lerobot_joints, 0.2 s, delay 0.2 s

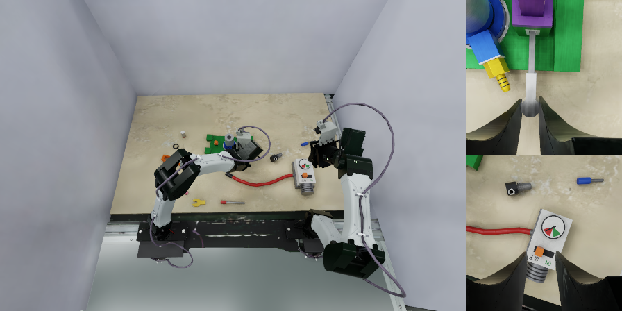R joints -12 53 56 -52 -23 -24, 240 -305 215, 68 25 -69, 35 -94 -1, 30. L joints -55 116 75 -17 -32 -41, 324 -29 38, 69 -5 -72, -7 -100 0, 19. Camera -163 8 966, 48 0 -88, -1 -100 -1
{"right_j1.pos": -12.1, "right_j2.pos": 52.6, "right_j3.pos": 56.4, "right_j4.pos": -52.2, "right_j5.pos": -23.0, "right_j6.pos": -24.2, "right_grip.pos": 34, "left_j1.pos": -54.6, "left_j2.pos": 116.3, "left_j3.pos": 75.4, "left_j4.pos": -17.3, "left_j5.pos": -32.4, "left_j6.pos": -41.1, "left_grip.pos": 21}

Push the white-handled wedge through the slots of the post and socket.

{"right_j1.pos": -12.1, "right_j2.pos": 52.6, "right_j3.pos": 56.4, "right_j4.pos": -52.2, "right_j5.pos": -23.0, "right_j6.pos": -24.2, "right_grip.pos": 34, "left_j1.pos": -53.1, "left_j2.pos": 118.0, "left_j3.pos": 77.8, "left_j4.pos": -16.8, "left_j5.pos": -31.9, "left_j6.pos": -39.9, "left_grip.pos": 6}
